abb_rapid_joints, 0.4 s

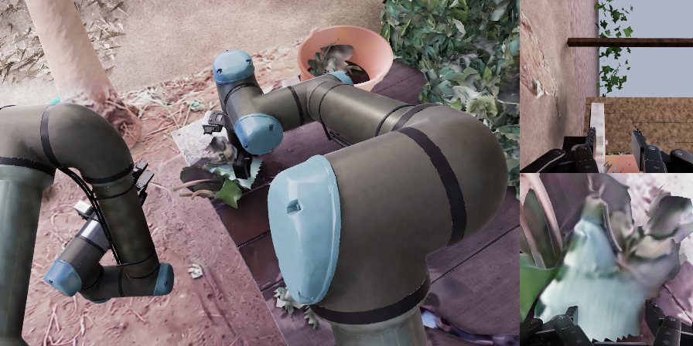R joints 119 -48 81 -123 -90 124, 551 163 14, 0 0 -100, 100 -5 0, 70. L joints 101 -14 124 -289 -116 91, 507 419 13, 97 -26 -1, 0 0 100, 40. Camera -11 -23 833, 55 16 -82, 17 -98 -8
T_ROB_R: MoveAbsJ [119.4,-48.1,80.7,-122.8,-90.2,123.5], vmax, fine, tool0;
T_ROB_R: g_MoveTo 69.7;
T_ROB_L: MoveAbsJ [100.9,-14.4,123.8,-289.3,-116.1,90.8], vmax, fine, tool0;
T_ROB_L: g_MoveTo 40.1;

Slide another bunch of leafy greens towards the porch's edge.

T_ROB_R: MoveAbsJ [120.1,-46.9,78.7,-122.0,-90.2,122.2], vmax, fine, tool0;
T_ROB_R: g_MoveTo 70.2;
T_ROB_L: g_MoveTo 39.4;
